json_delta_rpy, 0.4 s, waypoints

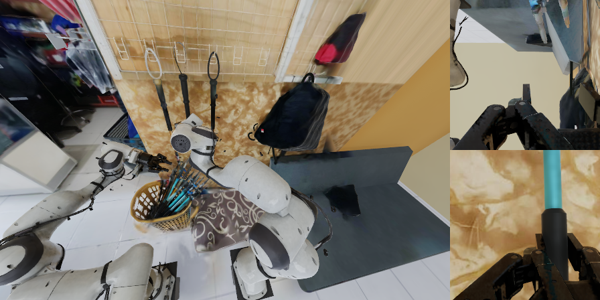R 644 35 1008, 93 -3 -37, 3 100 0, 27. L 515 181 771, -23 -90 -37, 97 -21 -8, 54. Camera -30 -20 1462, 68 -18 -71, -18 -98 9

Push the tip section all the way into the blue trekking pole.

{"right": {"position": {"x": 0.8, "y": -0.3, "z": -25.2}, "rotation": {"roll": 0.1, "pitch": 0.5, "yaw": 0.1}, "grip": 0.00}, "left": {"position": {"x": -0.1, "y": 0.0, "z": 0.2}, "grip": 0.62}}
